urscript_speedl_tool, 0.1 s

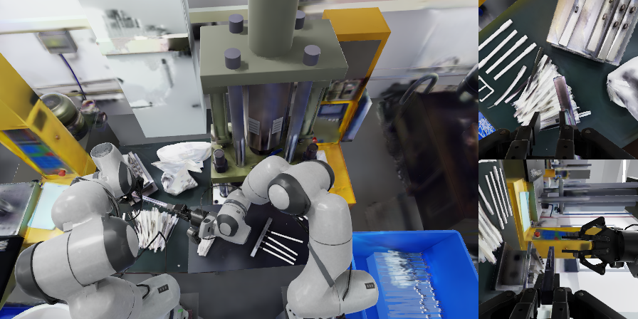R -318 1136 480, -93 2 36, -2 -100 1, 16. L -461 1107 512, 0 100 -2, 57 2 82, 27. Camera 1327, -2 85 53, 100 2 0

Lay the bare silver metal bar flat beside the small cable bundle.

speedl(in_tool([0.000, 0.000, 0.000, 0.00, 0.00, 0.00]), a=5) # right
rq_move(255) # right
speedl(in_tool([-0.037, 0.029, -0.002, -0.03, 0.01, -0.16]), a=5) # left
rq_move(175) # left
